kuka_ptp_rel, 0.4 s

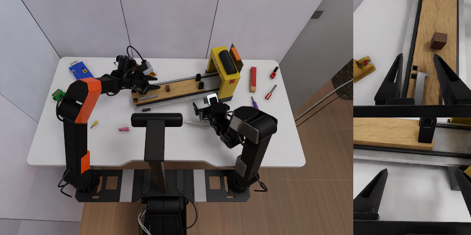R joints 29 104 -8 -76 -14 0, 335 -187 65, 90 25 -36, 29 -96 6, 97. L joints -26 118 -76 -4 -34 25, 413 33 94, 32 -77 -55, -92 -40 2, 44. Camera -178 -37 896, 46 -2 -89, -1 -100 2

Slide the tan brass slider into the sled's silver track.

L: PTP_REL {A1 1.09, A2 3.08, A3 -6.07, A4 3.72, A5 11.02, A6 -7.69}
L: GRIP(60.1)
